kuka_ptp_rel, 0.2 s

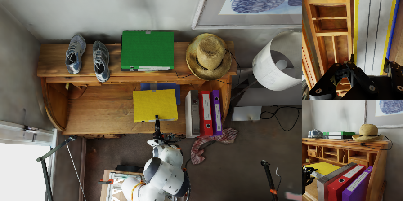R joints -47 23 22 -157 144 103 86, 508 -55 313, 98 18 -13, -13 2 -99, 56. Camera 261 -41 1794, 24 3 -97, 10 -99 0

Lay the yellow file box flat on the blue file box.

PTP_REL {A1 -0.19, A2 -0.06, A3 0.10, A4 -0.12, A5 -0.27, A6 0.00, A7 0.30}
GRIP(15.9)
